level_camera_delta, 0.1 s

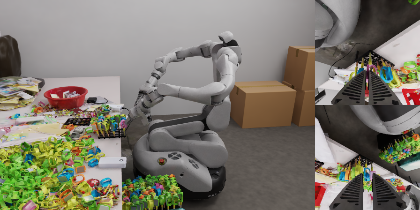R -135 675 1814, -46 64 -61, 80 0 -60, 26. L -190 723 1656, -53 68 50, -67 1 -74, 6. Base. Camera 829, 0 34 94, 100 0 0

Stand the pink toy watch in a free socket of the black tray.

R500500500500500500501 L500500500500500500513 B500500500
